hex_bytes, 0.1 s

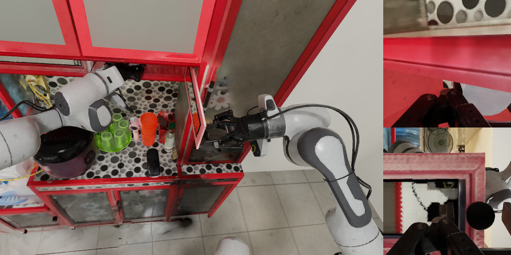R 129 510 380, -95 28 -12, 13 0 -99, 53. L -114 544 729, 51 10 86, -85 -8 51, 44. Camera 1095, 13 78 61, 99 -17 0

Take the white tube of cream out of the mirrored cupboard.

8008008008008008006377F78027DB800800800F34
